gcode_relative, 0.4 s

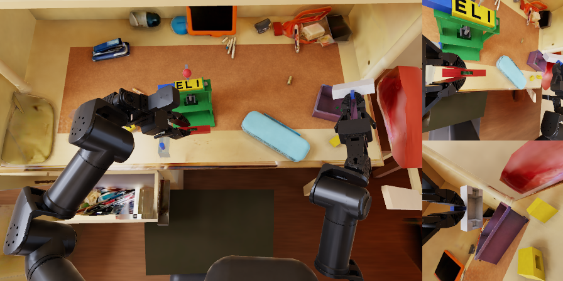R 562 -361 145, 96 -20 -21, 8 87 -49, 10. L 484 127 124, 4 -60 -80, -100 -7 0, 19. Camera 150 58 974, 33 -1 -94, -2 -100 0

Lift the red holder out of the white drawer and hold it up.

T1 G91 G1 X0.3 Y0.7 Z0.4 A-0.2 B-0.2 C0.0 S0.0
T2 G91 G1 X0.0 Y0.0 Z0.0 A0.0 B0.0 C0.0 S0.0
